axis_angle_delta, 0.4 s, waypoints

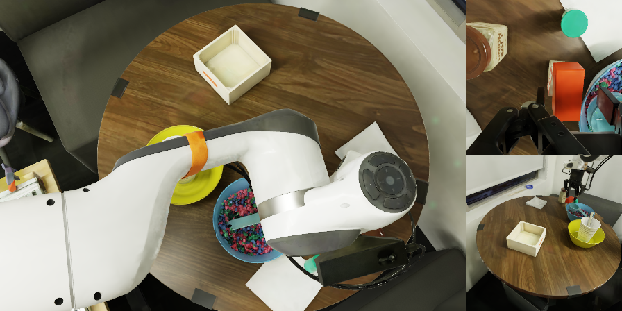R 626 -213 92, -2 1 -100, -97 23 2, 58. Camera 442 -228 827, 14 27 -95, 89 -46 0

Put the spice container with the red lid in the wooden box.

position: 0.0 0.0 -0.8; rotation: -0.50 -0.86 -0.04 1.5; gripper: 0.6
